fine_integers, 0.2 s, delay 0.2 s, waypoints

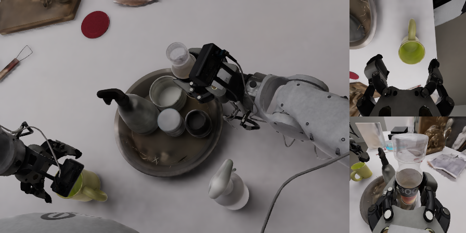R 442 -36 186, 38 92 -7, 92 -38 0, 57. L 222 245 122, -6 -17 -98, -93 37 0, 108. Camera 130 -225 859, 29 27 -92, 8 -96 -26
44169,-3555,18622,-15550,-10448,-14462,5748,22212,24548,12196,16722,-24787,1550,10790

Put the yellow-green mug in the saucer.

44368,-3461,18776,-15620,-10371,-14435,3196,21566,24731,12117,16709,-24778,1535,10864
